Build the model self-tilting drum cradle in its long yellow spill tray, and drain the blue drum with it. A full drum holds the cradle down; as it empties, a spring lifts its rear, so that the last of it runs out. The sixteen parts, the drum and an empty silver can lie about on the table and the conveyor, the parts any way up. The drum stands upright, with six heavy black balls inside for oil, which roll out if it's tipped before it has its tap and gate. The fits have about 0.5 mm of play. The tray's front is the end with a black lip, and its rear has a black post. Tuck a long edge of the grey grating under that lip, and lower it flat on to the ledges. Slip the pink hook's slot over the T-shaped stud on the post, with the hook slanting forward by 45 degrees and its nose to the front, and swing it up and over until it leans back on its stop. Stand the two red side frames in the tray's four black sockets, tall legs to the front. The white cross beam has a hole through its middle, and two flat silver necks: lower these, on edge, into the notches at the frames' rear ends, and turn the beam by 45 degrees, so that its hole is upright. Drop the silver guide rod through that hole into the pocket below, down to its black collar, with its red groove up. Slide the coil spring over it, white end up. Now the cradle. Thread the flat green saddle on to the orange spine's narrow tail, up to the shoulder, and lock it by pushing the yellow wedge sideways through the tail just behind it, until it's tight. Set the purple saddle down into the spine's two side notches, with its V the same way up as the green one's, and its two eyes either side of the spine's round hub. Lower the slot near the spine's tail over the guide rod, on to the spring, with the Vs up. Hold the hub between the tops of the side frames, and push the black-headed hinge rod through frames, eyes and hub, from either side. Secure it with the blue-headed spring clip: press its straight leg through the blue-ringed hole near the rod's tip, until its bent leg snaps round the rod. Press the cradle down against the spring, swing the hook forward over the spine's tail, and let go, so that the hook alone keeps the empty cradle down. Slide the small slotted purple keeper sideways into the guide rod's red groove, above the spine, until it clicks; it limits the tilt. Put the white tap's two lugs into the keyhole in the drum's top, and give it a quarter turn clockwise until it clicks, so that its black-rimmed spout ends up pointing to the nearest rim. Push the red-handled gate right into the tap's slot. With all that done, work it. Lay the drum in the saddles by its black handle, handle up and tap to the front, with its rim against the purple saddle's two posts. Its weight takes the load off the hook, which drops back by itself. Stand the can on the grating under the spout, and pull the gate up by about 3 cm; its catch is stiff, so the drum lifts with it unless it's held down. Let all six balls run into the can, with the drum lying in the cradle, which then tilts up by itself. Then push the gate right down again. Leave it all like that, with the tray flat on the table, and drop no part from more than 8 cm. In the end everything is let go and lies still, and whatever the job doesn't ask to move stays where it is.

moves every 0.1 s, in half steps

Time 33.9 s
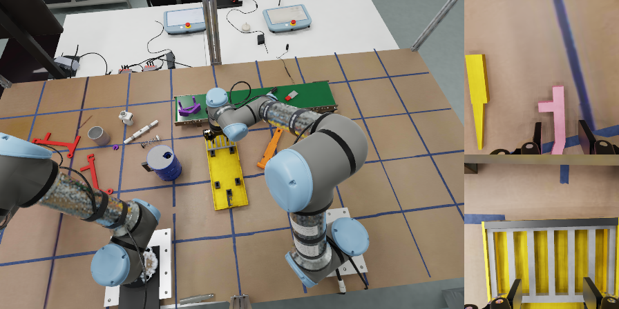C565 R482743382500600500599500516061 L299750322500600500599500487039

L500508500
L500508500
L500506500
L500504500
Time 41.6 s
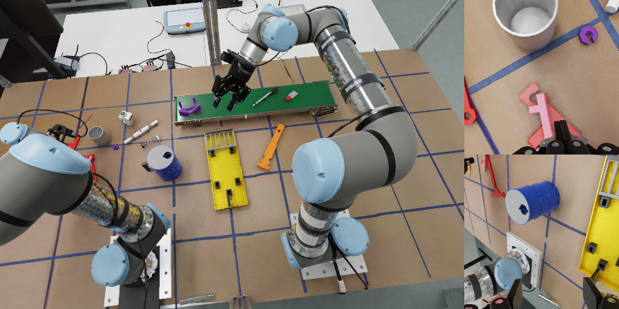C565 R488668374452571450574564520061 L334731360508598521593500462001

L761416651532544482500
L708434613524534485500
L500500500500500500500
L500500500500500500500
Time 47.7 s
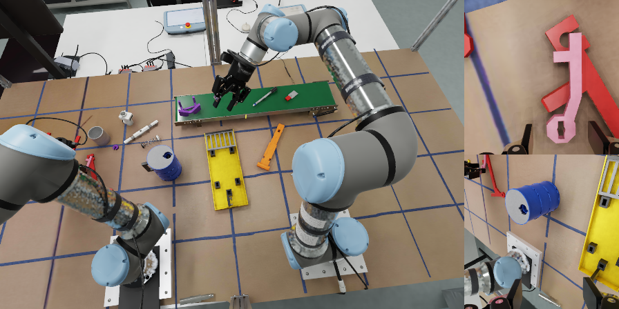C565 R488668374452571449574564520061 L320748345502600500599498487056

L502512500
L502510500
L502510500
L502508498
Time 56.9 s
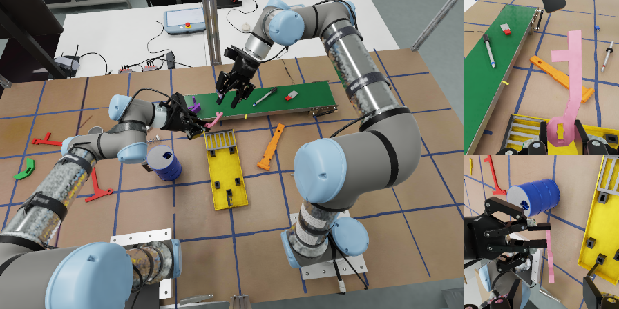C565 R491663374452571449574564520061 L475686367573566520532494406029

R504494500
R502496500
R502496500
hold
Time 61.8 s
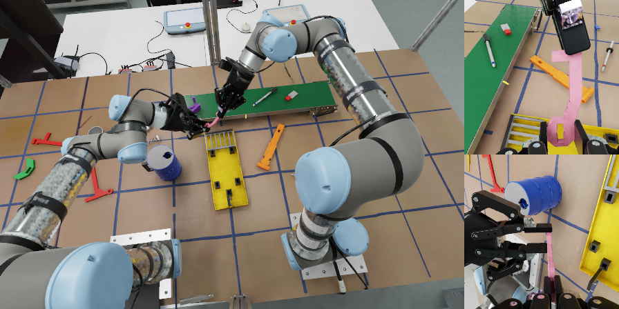C565 R486671369451571450573565522006 L475686367573566521532494406029

R500500500500500500494
R500500500500500500494
R500500500500500500494
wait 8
L500500500500500500518
L500500500500500500518
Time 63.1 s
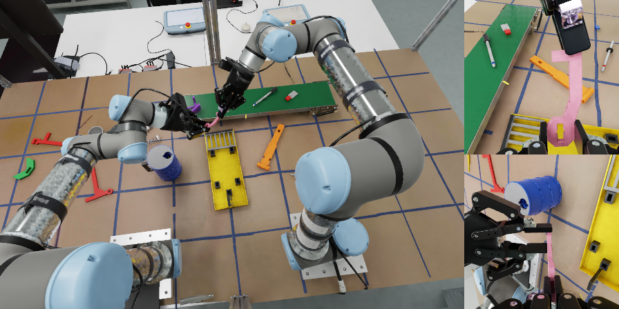C565 R486671369451571450573565522006 L475686367573566521532494406029

L500500500500500500518
L500500500500500500518
L500500500500500500517
hold
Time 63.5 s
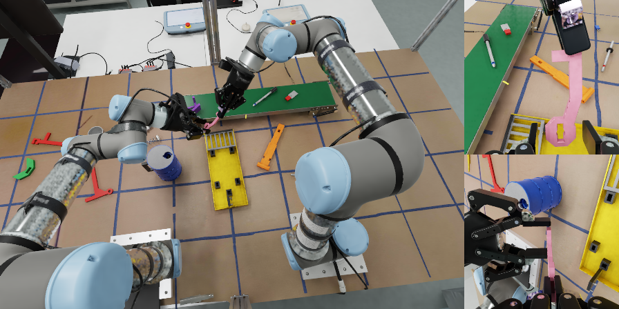C565 R486671369451571450573565522006 L475686367573566520532494406047

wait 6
L492492497
L483484494
L475476493
L469470492
L465468492
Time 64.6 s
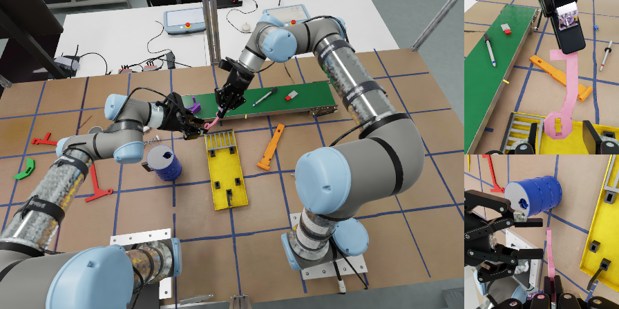C565 R486671369451571450573565522006 L472684366573566520532494406047

L463466491
L465468494
L474476495
L484484498
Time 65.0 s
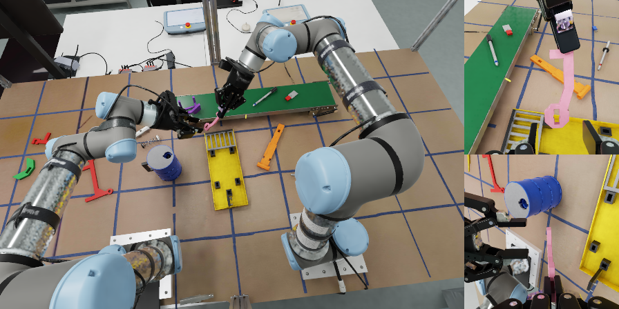C565 R486671369451571450573565522006 L468681365573566520532494406047

L490490499
L496494501
L498496502
hold
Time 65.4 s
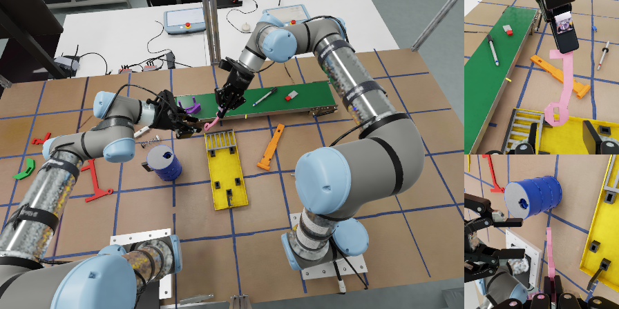C565 R486671369451571450573565522006 L467680365573566520532494406047

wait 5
L495526475492502501500
L486576420474506499500
L479622360458510497500
L481630342452512496500
L486602371462510495500
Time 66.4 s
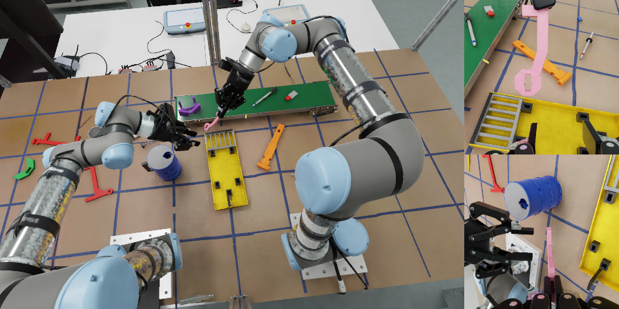C565 R486671369451571450573565522006 L465691353574567509529481406047

L493566410474506497500
L496536449486504498500
L499518474492502499500
L500510486
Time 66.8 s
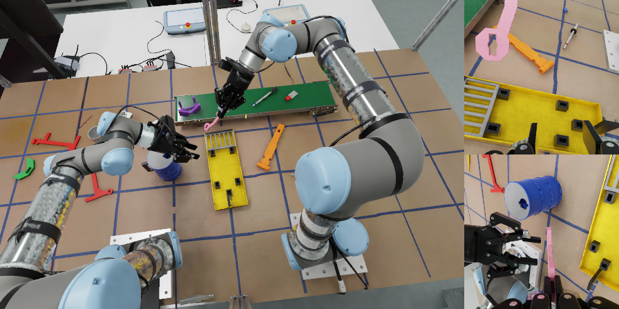C565 R486671369451571450573565522006 L465696345574567502527473407047

L499506492
L500504496
hold
hold
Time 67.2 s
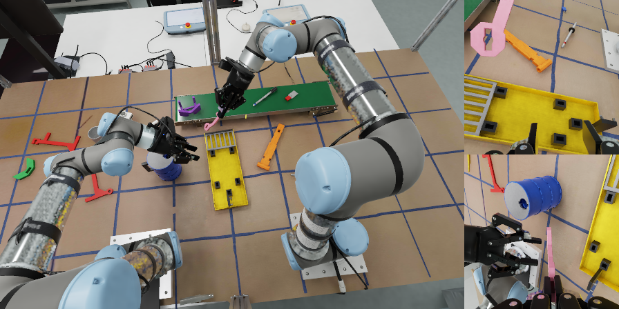C565 R486671369451571450573565522006 L465697344575567501527472408047

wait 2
L506516483498500500500
L523558430488502499500
L543610362476506495500
L561648298467510494500
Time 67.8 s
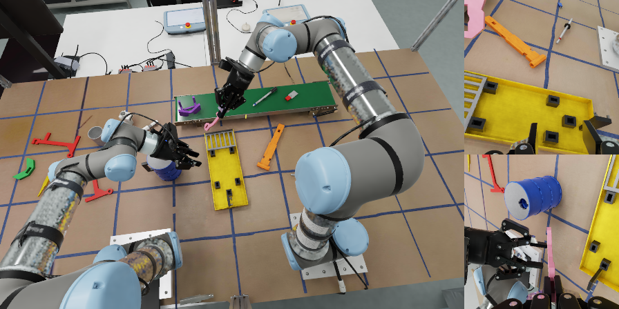C565 R486671369451571450573565522006 L467703337575566498526468409047

L552626325470508494500
L554626311468510494500
L542600340474508495500
L531572381480506498500
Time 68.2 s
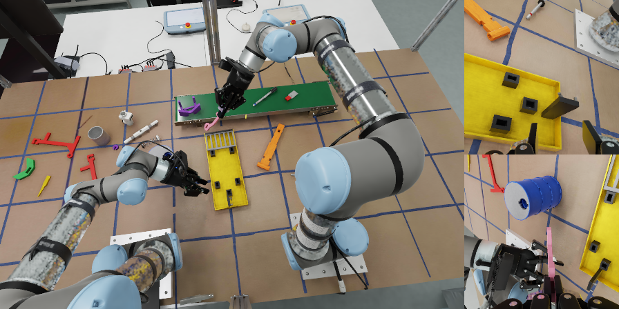C565 R486671369451571450573565522006 L473719315576563487521456413047

L520546422488504499500
L511524457494502499500
L505512478
L503504490
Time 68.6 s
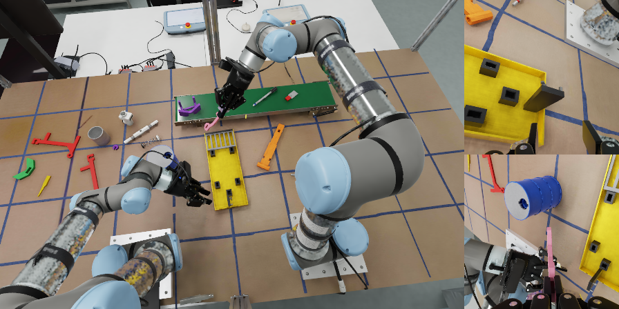C565 R486671369451571450573565522006 L475723308576562483520452414047

L500502496
hold
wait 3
R502524482491500491494
R514588435470498466494
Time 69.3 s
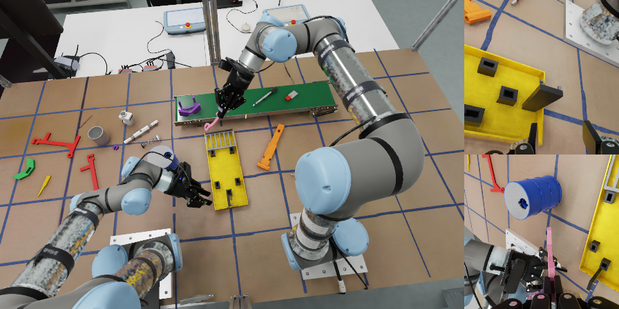C565 R486671369451571450573565522006 L475723307576562483520452414047

R537664368444494433494
R569724301422488398495
R564690325433488409494
R589690300432480395494
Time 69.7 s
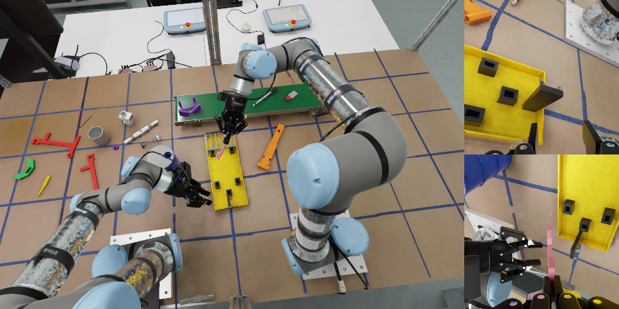C565 R492693350477567429590542510006 L475723307576562483520452414047

R571630354453484422494
R583620349456478416494
R576594374465480429494
R558566408474484446494
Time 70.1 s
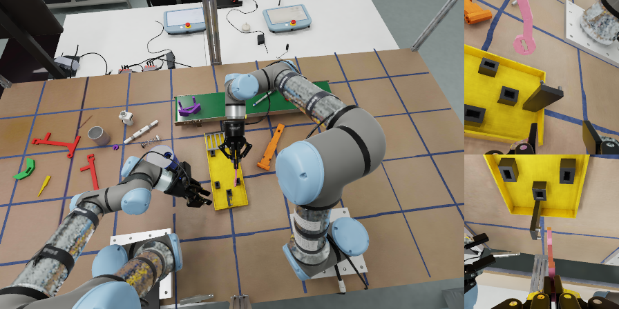C565 R501708332504555417599511513006 L475723307576562483520452414047

R540542440484490466494
R522522468490494481494
R512512483495496489494
R505506493
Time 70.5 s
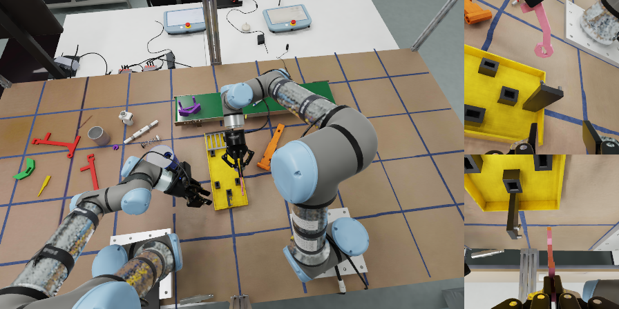C565 R505712326513550414599501516006 L475723307576562483520452414047

R502504496
hold
hold
hold
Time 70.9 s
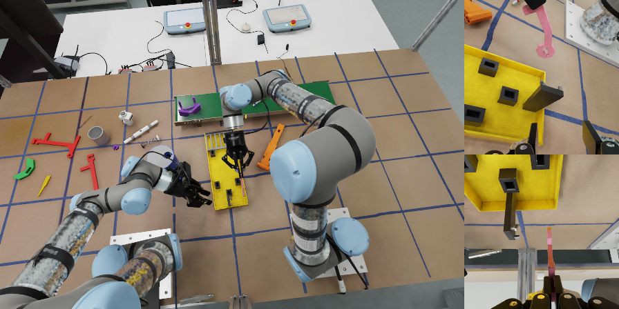C565 R505712326514549414599500516006 L475723307576562483520452414047

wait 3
R487510494
R460532479
R449544471
R455540472
R468530478
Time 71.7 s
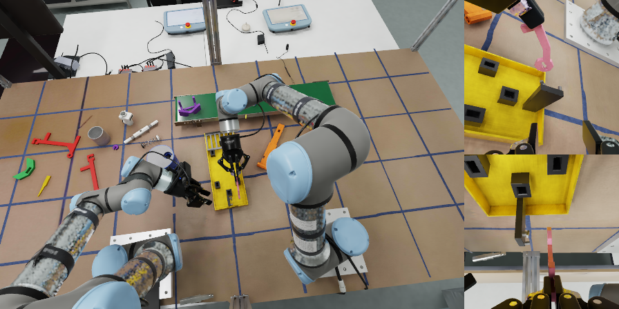C565 R500716324514549414599500516006 L475723307576562483520452414047

R482518486
R491510493
R497504496
hold
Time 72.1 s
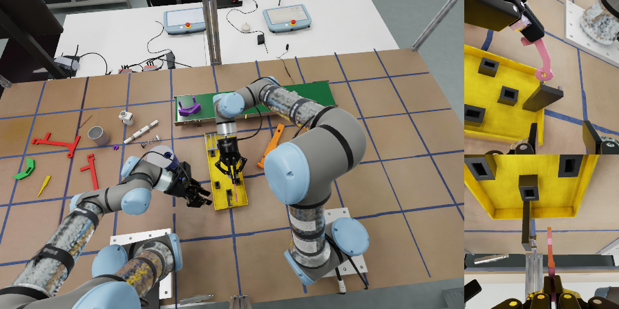C565 R498718322514549414599500516006 L475723307576562483520452414047

hold
R504498502
R504496502
R504498502
R504498502
R502498502
hold
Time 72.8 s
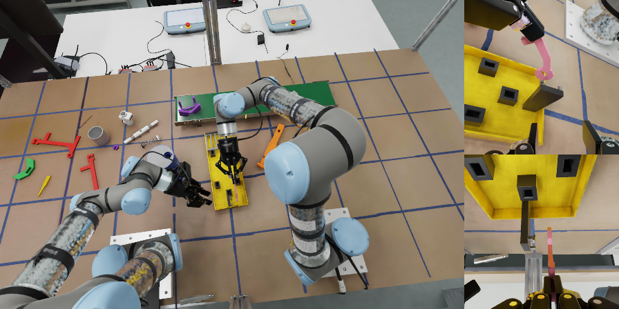C565 R499718322514549414599500516006 L475723307576562483520452414047

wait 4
R496500500
R494500499
R492500499
R490500499
R490500499
R490502499
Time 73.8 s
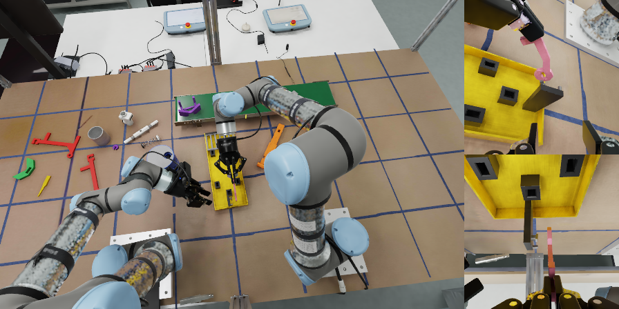C565 R498718322514550414599500516006 L475723307576562483520452414047

R490502497
R492502497
R492502497
R492502497
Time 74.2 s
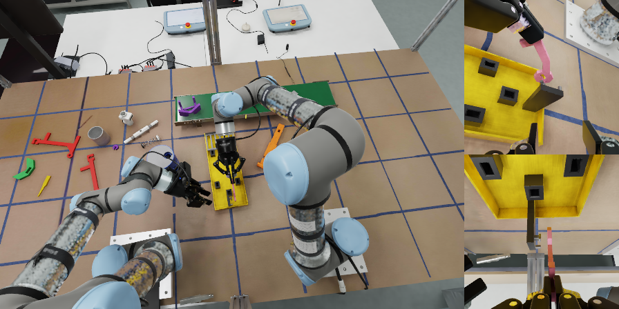C565 R497718322514550414599500516006 L475723307576562483520452414047

R492502497500502500494
R492502497
R492502499
R492502499
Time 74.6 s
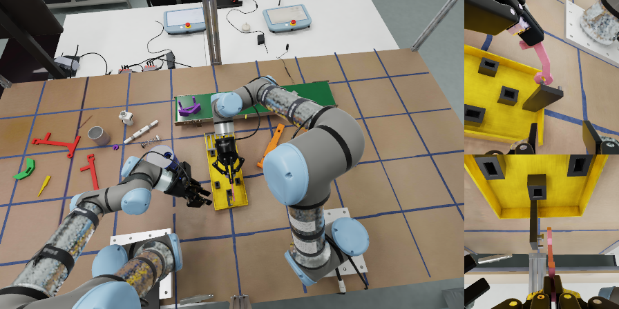C565 R496718322513550414599500516006 L475723307576562483520452414047

R494502499
R496502500
R498502500
R498504498
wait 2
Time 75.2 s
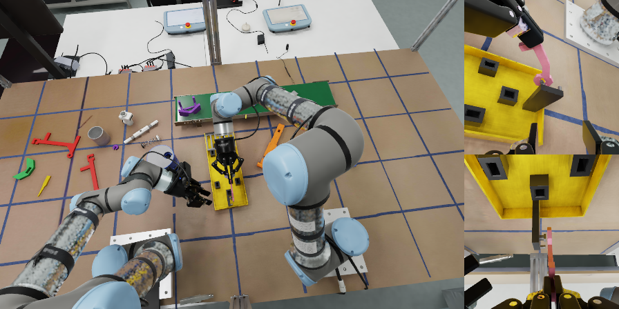C565 R495718322513550414599500515006 L475723307576562483520452414047

hold
hold
hold
hold
hold
hold
R500498500
R498496500
hold
hold
hold
hold
hold
hold
hold
hold
hold
hold
hold
R500502500
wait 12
R498502500
hold
R496502500
R496502500
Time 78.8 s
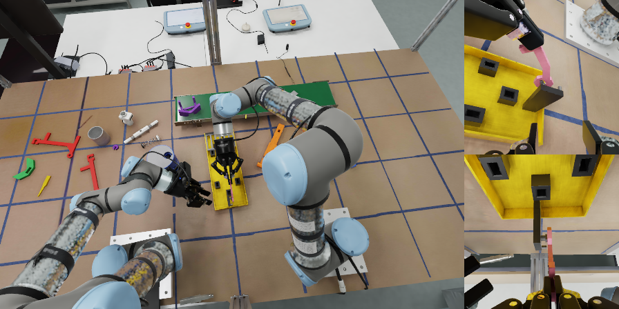C565 R494718321513550414599500515006 L475723307576562483520452414047

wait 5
R498500502
R496498501
R496500500
R494498499
R494500499
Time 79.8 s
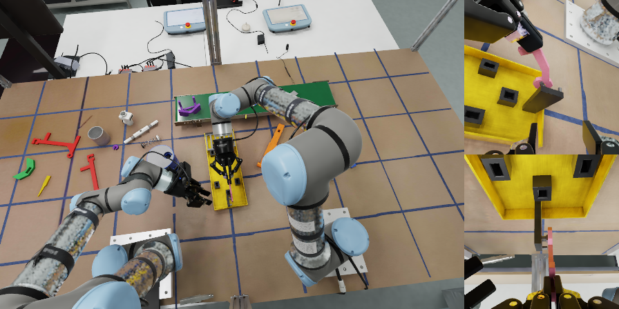C565 R493718322513550414599500515006 L475723307576562483520452414047

R494500499
R494500499
R494500499
R494498497
